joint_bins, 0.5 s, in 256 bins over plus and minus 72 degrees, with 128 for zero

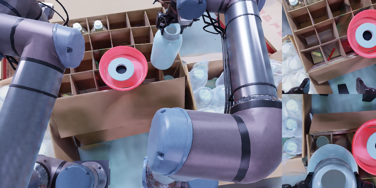R joints 82 -82 86 -94 -86 -12, 563 -146 641, 0 6 -100, -9 99 6, 75. L joints 76 -106 98 -81 -88 -184, 390 270 717, 0 4 -100, -16 -99 -4, 88. Camera 36 -1 1291, 36 -2 -93, -3 -100 1

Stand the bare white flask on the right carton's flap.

128 128 120 136 128 128 190 128 128 128 128 128 128 255
